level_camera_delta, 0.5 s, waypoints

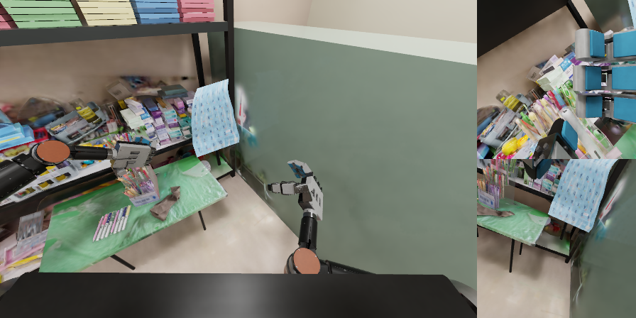R 169 517 404, -72 57 40, -67 -40 -63, 140, tips -102 -33 150, -162 -198 129, -134 -218 125, -104 -235 124. L -501 486 581, -64 -4 77, 76 12 64, 6, tips -99 74 130, -84 91 118, -54 98 107, -28 111 97. Base. Camera 837, 0 69 73, 100 -1 0

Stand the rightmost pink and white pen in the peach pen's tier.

R500500500500500500501t500500500i500501500m501501501r500500500 L493513515501499500499t501500500i500500500m500499499 B500500500
